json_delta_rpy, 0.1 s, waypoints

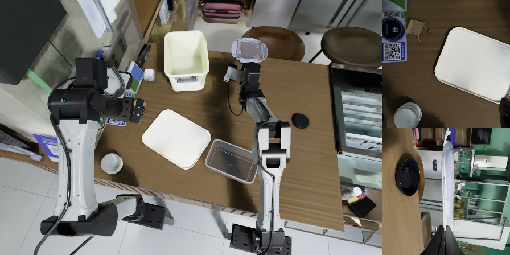R 699 -95 125, 96 3 -27, 27 2 96, 1. L 273 277 320, 49 1 -87, 1 -100 -1, 97. Camera -11 -10 873, 42 13 -90, 22 -98 -4

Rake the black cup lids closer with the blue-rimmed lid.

{"right": {"position": {"x": -4.1, "y": 2.0, "z": -12.3}, "rotation": {"roll": -0.4, "pitch": 7.0, "yaw": -1.4}, "grip": 0.00}, "left": {"position": {"x": 0.2, "y": -0.2, "z": -0.2}, "rotation": {"roll": 0.1, "pitch": 0.4, "yaw": -0.2}}}
